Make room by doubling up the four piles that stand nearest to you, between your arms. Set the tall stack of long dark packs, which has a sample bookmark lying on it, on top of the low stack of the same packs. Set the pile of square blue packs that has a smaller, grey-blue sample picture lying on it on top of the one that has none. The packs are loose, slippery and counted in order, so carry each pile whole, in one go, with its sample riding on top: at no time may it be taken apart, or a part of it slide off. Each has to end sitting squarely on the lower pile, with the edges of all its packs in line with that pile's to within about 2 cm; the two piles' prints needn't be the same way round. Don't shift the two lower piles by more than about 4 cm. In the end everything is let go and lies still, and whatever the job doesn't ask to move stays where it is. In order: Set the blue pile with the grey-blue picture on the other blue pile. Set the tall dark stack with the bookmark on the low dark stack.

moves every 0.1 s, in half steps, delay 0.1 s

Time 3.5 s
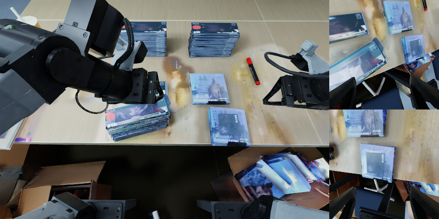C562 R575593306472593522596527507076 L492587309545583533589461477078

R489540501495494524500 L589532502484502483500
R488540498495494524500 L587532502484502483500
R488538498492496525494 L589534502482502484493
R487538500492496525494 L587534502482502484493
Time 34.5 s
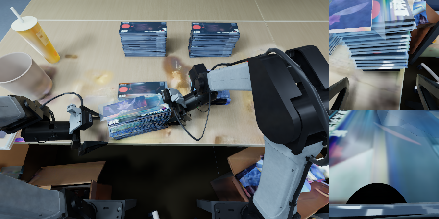C562 R493629313414546476473498596071 L450625301581553526531499405098

R506510502500500494490 L496504499
R506510502500502494490
R506510502
R506510502
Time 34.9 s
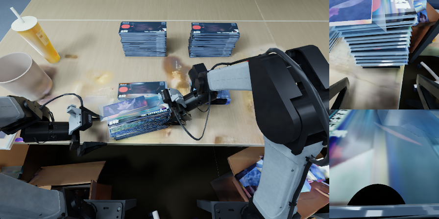C562 R493629313415546476472498596071 L450626301581554525530499405098

R506510502
R506510502
R506508502
R504508501
R504510501
R506510502 L496486501503496505495
R506510502 L491472501505492510495
R506508502 L486446504511488518485
R504510501 L484426505515482526488
R504508501 L492408504516480530474
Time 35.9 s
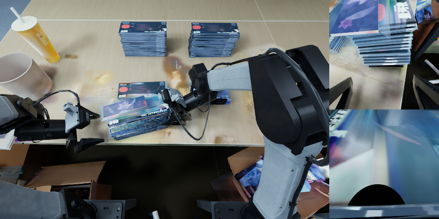C562 R493629313415546476472498596071 L447619303575558532533510406082

R506508502 L501400504512478529480
R506510502 L532406512501484523464
R506510502 L556414522491488516474
R504508501 L574442531479496508468
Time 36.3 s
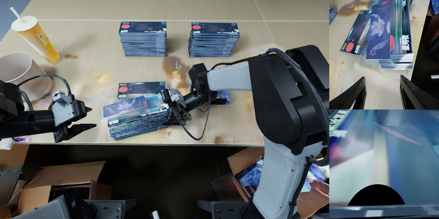C562 R493629313415546476472498596071 L451604305563565541535523409037

R504510499 L570468532474498502481
R506510502 L563490528473498500490
R506510502 L539502516477494499500
R506508502 L533506514481496500492
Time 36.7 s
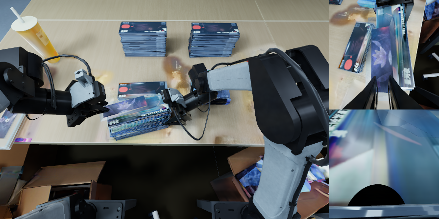C562 R493629313415546476472498596071 L462601309564570530531512406018

R504508499 L529504513485498502492
R504510501 L530504518489502503500
R506510502 L531504516491504501500
R506510502 L523502513494502500500
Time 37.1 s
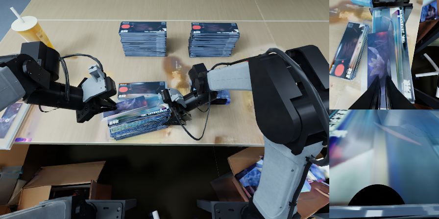C562 R493629313415546476472498596071 L466602311564573523530504405011

R506508502 L519502512496502501500
R504508501 L520502510496502501500
R504510501 L520502510
R506510502 L520502510497502501500
